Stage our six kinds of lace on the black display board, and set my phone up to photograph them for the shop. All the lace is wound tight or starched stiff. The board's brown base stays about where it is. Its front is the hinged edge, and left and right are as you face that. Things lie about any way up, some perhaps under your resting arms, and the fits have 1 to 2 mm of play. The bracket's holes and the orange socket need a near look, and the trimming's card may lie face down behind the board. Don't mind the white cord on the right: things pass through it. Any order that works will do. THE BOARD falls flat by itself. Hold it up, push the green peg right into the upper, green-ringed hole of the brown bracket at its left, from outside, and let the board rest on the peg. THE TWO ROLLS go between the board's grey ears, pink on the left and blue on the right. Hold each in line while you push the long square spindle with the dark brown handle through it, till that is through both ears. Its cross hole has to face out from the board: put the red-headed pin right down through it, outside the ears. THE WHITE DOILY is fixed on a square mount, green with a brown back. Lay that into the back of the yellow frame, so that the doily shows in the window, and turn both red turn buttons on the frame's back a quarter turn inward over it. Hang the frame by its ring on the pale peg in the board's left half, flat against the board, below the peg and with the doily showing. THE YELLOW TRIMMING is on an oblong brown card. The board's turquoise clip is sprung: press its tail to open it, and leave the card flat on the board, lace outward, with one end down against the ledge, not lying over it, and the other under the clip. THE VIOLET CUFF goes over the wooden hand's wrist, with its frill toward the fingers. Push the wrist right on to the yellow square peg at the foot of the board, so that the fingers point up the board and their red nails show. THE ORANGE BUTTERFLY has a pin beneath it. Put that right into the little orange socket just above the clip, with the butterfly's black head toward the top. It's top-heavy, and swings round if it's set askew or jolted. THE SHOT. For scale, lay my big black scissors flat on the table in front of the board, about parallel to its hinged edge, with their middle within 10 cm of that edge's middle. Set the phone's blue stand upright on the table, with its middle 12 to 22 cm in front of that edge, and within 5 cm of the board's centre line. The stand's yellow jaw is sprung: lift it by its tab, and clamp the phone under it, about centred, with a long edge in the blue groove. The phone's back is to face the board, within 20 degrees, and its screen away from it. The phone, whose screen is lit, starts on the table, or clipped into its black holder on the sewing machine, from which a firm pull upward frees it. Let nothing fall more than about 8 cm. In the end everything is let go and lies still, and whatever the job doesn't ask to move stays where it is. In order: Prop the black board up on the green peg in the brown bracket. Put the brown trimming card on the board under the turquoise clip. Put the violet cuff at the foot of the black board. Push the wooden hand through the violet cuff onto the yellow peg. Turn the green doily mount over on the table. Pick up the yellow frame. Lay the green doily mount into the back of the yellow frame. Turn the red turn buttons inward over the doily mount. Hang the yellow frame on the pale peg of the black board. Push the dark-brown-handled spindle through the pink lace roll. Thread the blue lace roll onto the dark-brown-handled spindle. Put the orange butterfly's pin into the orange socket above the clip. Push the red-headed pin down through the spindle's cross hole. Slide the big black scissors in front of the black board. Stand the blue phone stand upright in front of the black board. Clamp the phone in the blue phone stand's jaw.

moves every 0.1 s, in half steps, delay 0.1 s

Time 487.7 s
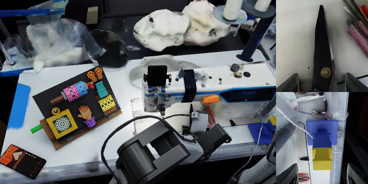C555 R626667345500600501511501401060 L555704352508565576599501489054

hold
hold
hold
L500498500502500500460
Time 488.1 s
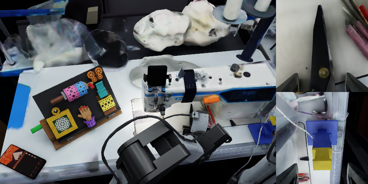C555 R626667345500600501511501401060 L556704352509565576599501488054

L500498500502500500460
L500500498500500500476
L496502498500498502483
L496502498500498500483
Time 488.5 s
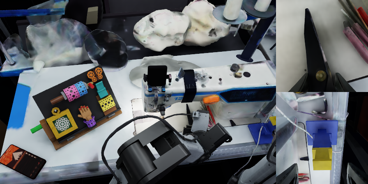C555 R626667345500600501511501401060 L556703353509564576599500488031

L496502498500498502483
L496502498
L496502498
L496502500
L494502500
L494502500
L496502500
L496502500
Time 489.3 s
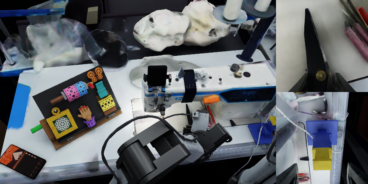C555 R626667345500600501511501401060 L556703353508564576599501489031

hold
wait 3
L500486494502500498490
L499468488504500496490
L496460480
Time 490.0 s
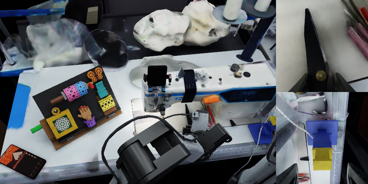C555 R626667345500600501511501401060 L555703353507564576599501489031

L492454471
L490444469502502496490
L490436471504500494490
L495440484507500493490
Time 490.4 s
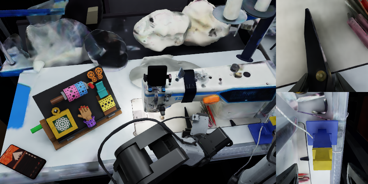C555 R626667345500600501511501401060 L554702348506566575599504489031

L499452492507498491490
L500464498507498493490
L500468500507498493490
L502466502507500493490
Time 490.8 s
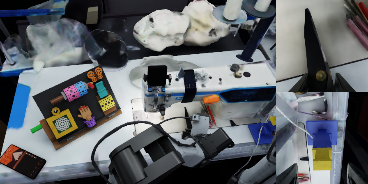C555 R626667345500600501511501401060 L553700347506566575599503489031

L504464502507500493490
L504466502507500493490
L506472502507500493490
L504486502
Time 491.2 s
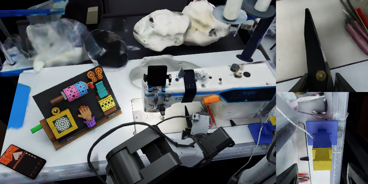C555 R626667345500600501511501401060 L553696347507565576599501489031

hold
hold
hold
hold
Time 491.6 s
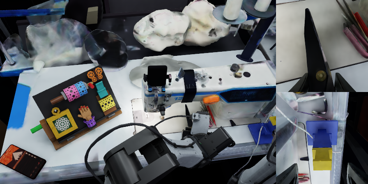C555 R626667345500600501511501401060 L553695347508564577599500489031

hold
hold
L498504500
L498504500
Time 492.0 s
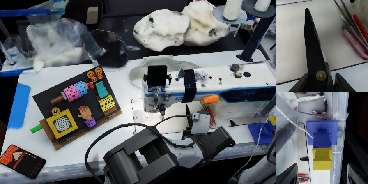C555 R626667345500600501511501401060 L554695347509563577599499489031

L498504500
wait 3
L482498476496506506490
L463494455493512509490
L440494443491522513490
L432488442493528511490
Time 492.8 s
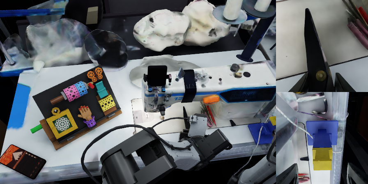C555 R626667345500600501511501401060 L549696344508564576599503487031

L432490450493532511490
L433496459495534514490
L434498467497536514490
L440498473499536512490
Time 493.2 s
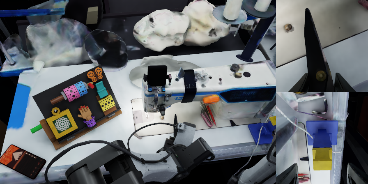C555 R626667345500600501511501401060 L536695335513567573596511473031

L440494477501538512490
L441492479503540514490
L451490482503536512490
L449488484503540516490
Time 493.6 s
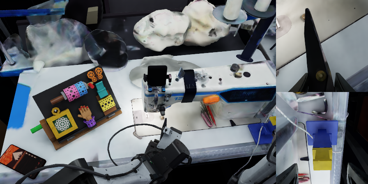C555 R626667345500600501511501401060 L522694331518568571590518460031

L443490485500542520490
L447496486498538520490
L443498483496540524490
L443500481492544525490
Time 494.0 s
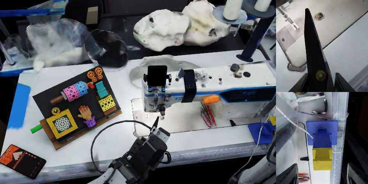C555 R626667345500600501511501401060 L512690332523566572582526450031

L455504482492538521490
L457502483488540519490
L455504482486544519490
L443498487483544515490
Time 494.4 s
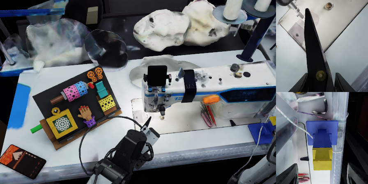C555 R626667345500600501511501401060 L500689332523569568573534441031

L446482494487548509490
L460474495488552499490
L464474495489552491490
L466486493485550481490
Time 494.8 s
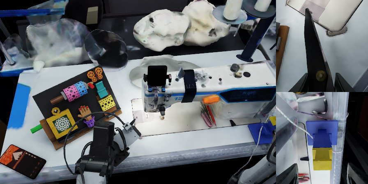C555 R626667345500600501511501401060 L484688333522576561565535433031

L467490491484546471490
L468494493490538455490
L472494496492530445490
L476496500503520440490
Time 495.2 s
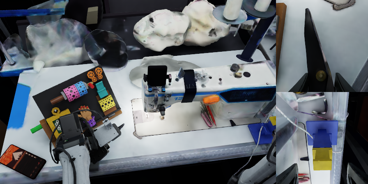C555 R626667345500600501511501401060 L470692332534582546561518423031

L483494507509514441490
L497488508512510449490
L505486512513508459490
L509484517515504465490
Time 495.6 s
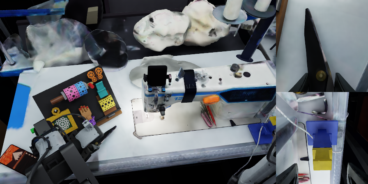C555 R626667345500600501511501401060 L462697333550575543561505421030

L507486517513502469490
L509484515510500471490
L509480515510498475490
L509480517510498477490
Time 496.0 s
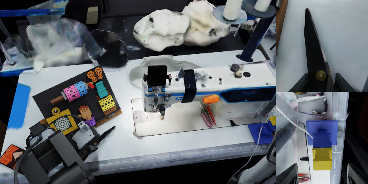C555 R626667345500600501511501401060 L460700333554572543560503420030

L509482515508498479490
L507486515508498479490
L509484515508498479490
L507486515508496479490
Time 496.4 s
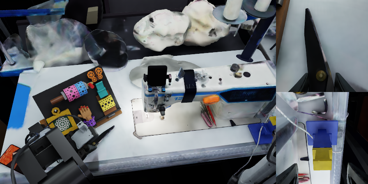C555 R626667345500600501511501401060 L459701334555572544560503420030

L507486515506496480490
L507486511506496480490
L509484509504496480490
L511484507504496480490
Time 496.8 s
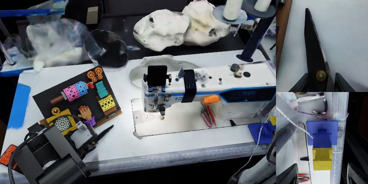C555 R626667345500600501511501401060 L458702335555571545560504420030

L511482507504496480490
L512482505504496480490
L514482505502496480490
L514482505501498482490
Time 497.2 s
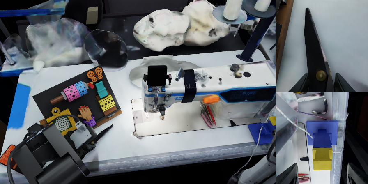C555 R626667345500600501511501401060 L458702335555570545560504420030

L518482503503498484490
L516484501503498486490
L514490499501500490490
L508494499500500494490
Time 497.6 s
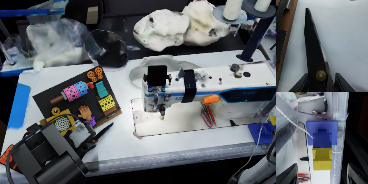C555 R626667345500600501511501401060 L459700336559566546561502421030

L504498498
hold
hold
hold
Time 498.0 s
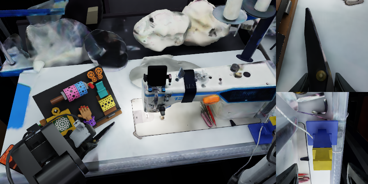C555 R626667345500600501511501401060 L460700336560565546561500421030

R500510500 L498508500
R498520500 L498514500500502502490
R498528500 L498518502
R494534496 L498518502
R494534496498498502500 L496516502500502504490
R494534498 L496516498500502506490
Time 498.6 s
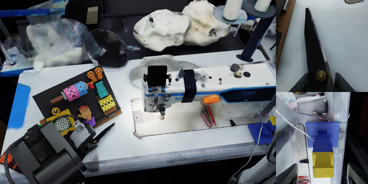C555 R626670345500600501511501401060 L460701336561565546561499421030

R494534498 L496514498500502506490
R494536498 L496512498
R496536498 L496512498
R498534500 L498510498
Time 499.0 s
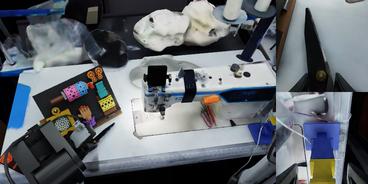C555 R625674345500600500512500401060 L460701336561565546561499421030

R498534500 L498510498
R498536500 L498510498
R496536498 L498510498
R496534498 L498508496
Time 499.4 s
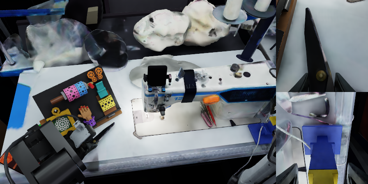C555 R625679345500600501512501401060 L459702336560565546561500421030

R496530498 L500506498498502502490
R496528498 L500504498
R496530498
R494530496
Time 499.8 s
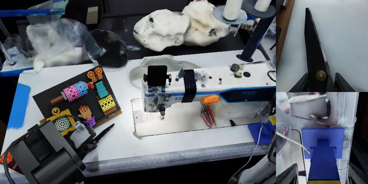C555 R626682345501600502512502401060 L459702336560566545560500420030

R494528496
R494522496
R494518496
R493518493
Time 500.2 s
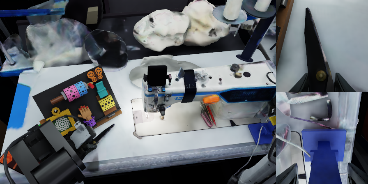C555 R626684345501600503512502401060 L459703336560566545560500420030

R493518491
R491518491496500504500
R493514493
R496510496
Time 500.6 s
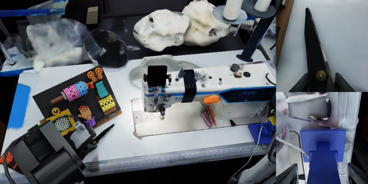C555 R625685345501600502512502401060 L459703336560566545560500420030

R498506498
R498506498
R500504498
hold
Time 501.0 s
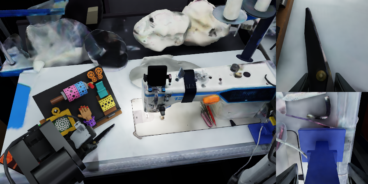C555 R625686345500600501512501401060 L459703336560566545560500420030

hold
hold
hold
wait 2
L500498500502500498519
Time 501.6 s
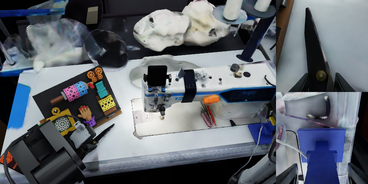C555 R625686345500600501512501401060 L459702336560566545560500420030

L500498500502500498519
L502498502502500498515
hold
hold
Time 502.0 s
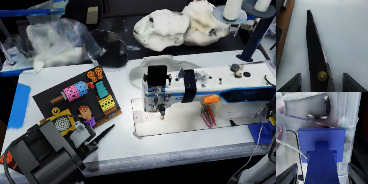C555 R625686345500600501512501401060 L459702336560566545560500420048

hold
hold
hold
hold
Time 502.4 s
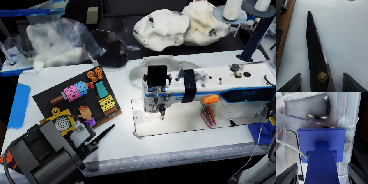C555 R625686345500600501512501401060 L459702336561565546560500420048

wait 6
R500498502500500500460
R500498502500500500460
R500498502500500500476
R500498500500500500487
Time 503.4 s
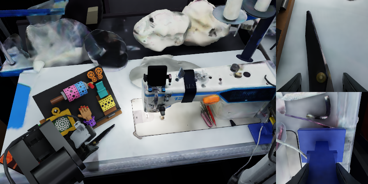C555 R625686345500600501512501401032 L459702336561565546560500420048

R500498500500500500487
R500498500500500500487
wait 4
R502484502502500498490 L495492492
R504468502504500496490 L491482485
R496446496 L486470475
R491426489 L482458471
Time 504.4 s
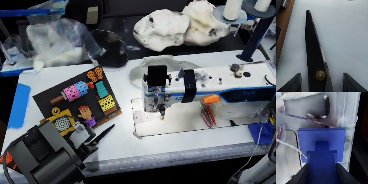C555 R625686344499600500512500401032 L459702335561565546560499420048

R465426481504500496490 L472444468500496504500
R440430471506500496490 L467436463500494506500
R426438468506500496490 L469440461498492504500
R414458467504498498490 L471454464494486504500
